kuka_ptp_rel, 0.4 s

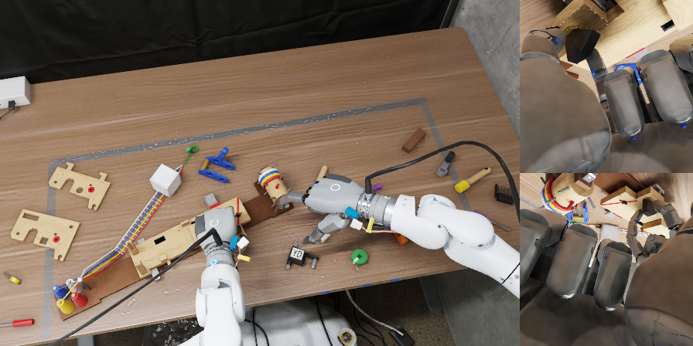R joints -60 -63 -16 -120 -24 16 15, 423 -77 144, 3 40 -92, -91 -37 -18, 77, tips -73 -118 233, -71 -211 234, -30 -145 134, -9 -147 130, 10 -154 122. L joints 37 42 72 -127 58 70 -22, 465 54 51, 16 -13 -98, 93 35 11, 26, tips -60 150 223, -59 185 224, -30 153 127, -9 155 123, 10 161 115. Camera 47 80 1131, 46 -9 -88, -19 -98 0

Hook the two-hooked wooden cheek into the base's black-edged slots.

R: GRIP(80.2)
L: PTP_REL {A1 -0.10, A2 0.05, A3 -0.08, A4 -0.15, A5 0.33, A6 -0.04, A7 -0.31}
L: GRIP(29.6)
